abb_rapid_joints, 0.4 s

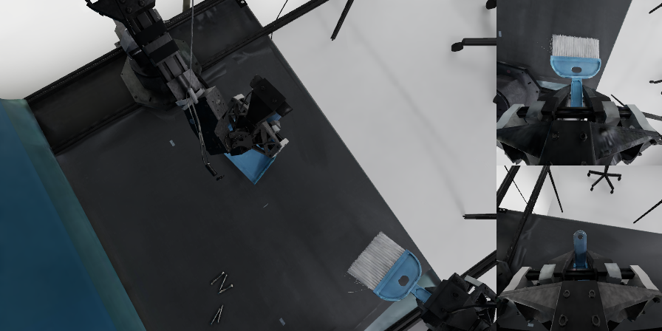R joints 4 7 31 49 69 -124, -162 -159 124, -69 -13 -71, -19 98 1, 22. L joints -71 -21 42 17 64 -96, -216 338 153, 0 -27 -96, -95 -30 8, 24. Camera 11 9 792, -10 -15 -98, -85 53 0
T_ROB_R: MoveAbsJ [3.5,7.1,31.0,49.4,68.9,-124.3], vmax, fine, tool0;
T_ROB_R: g_MoveTo 22.2;
T_ROB_L: MoveAbsJ [-71.4,-20.8,42.4,16.6,64.2,-95.9], vmax, fine, tool0;
T_ROB_L: g_MoveTo 23.5;

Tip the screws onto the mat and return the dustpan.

T_ROB_R: MoveAbsJ [12.9,5.4,36.3,46.1,63.5,-123.8], vmax, fine, tool0;
T_ROB_R: g_MoveTo 0.0;
T_ROB_L: g_MoveTo 0.0;
